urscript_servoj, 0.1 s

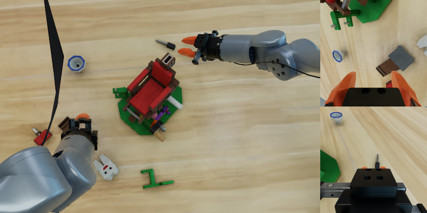R joints 19 131 -73 -16 31 -32, 523 -92 62, 43 70 -58, 88 -46 10, 26. L joints -58 105 -72 45 30 39, 294 163 128, 51 10 -85, -86 11 -50, 54. Camera 138 1 756, 30 -2 -95, -8 -100 0
servoj([0.3366, 2.2814, -1.2674, -0.2743, 0.5382, -0.5659]) # right
rq_move(182) # right
servoj([-1.0070, 1.8275, -1.2592, 0.7888, 0.5221, 0.6861]) # left
rq_move(104) # left

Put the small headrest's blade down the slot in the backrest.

servoj([0.3361, 2.3257, -1.3204, -0.2636, 0.5391, -0.5055]) # right
servoj([-1.0096, 1.8247, -1.2216, 0.7819, 0.5526, 0.7289]) # left
rq_move(102) # left
